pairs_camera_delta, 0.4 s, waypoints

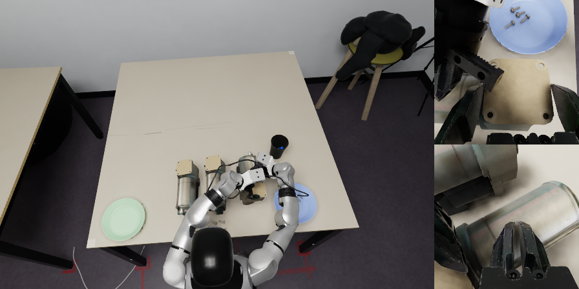R 149 112 1134, -67 7 74, 43 -78 46, 4. L 161 179 1069, 67 31 67, 13 84 -52, 70. Camera 1174, -2 -52 -85

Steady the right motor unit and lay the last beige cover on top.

R: position x=+2 y=+6 z=+7 rotation rx=-1.3 ry=+0.9 rz=+0.0 grip=+1 | L: position x=-1 y=+0 z=+2 rotation rx=-0.1 ry=-0.5 rz=-0.6 grip=-41
